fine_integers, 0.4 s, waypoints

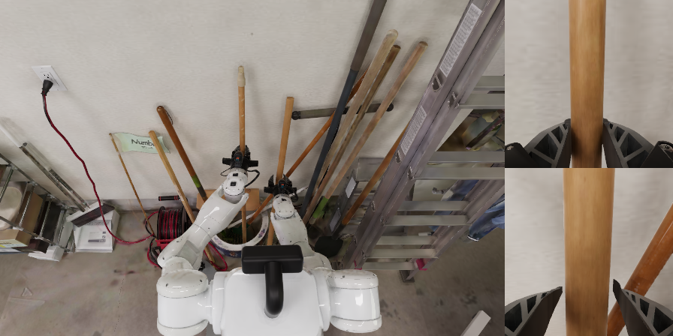R 613 -100 670, 94 0 -33, -1 -100 -5, 50. L 656 65 862, 97 -15 -20, -15 -99 3, 20. Camera -116 41 1937, 53 -1 -85, -2 -100 0
61312,-10000,67032,-25382,590,-17963,5028,65550,6482,86197,23389,-1440,19151,1980

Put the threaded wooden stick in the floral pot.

61281,-9783,66968,-25293,555,-17886,0,66312,6651,86026,23571,-1253,19124,3248
